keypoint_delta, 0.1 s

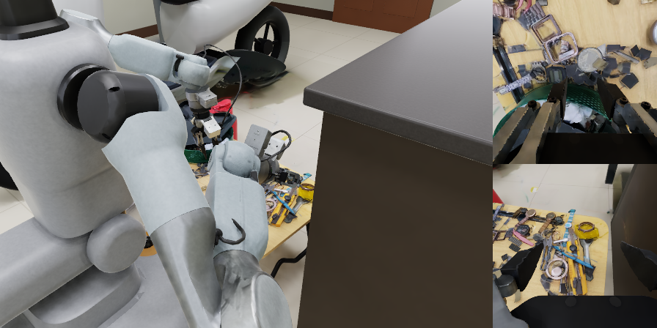R 100 595 829, 43 58 70, 84 2 -54, 92. L -123 702 1093, 12 99 0, -85 10 -52, 37. Camera 752, 0 56 83, 100 0 0

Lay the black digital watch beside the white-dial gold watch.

L511499510507500503498499501
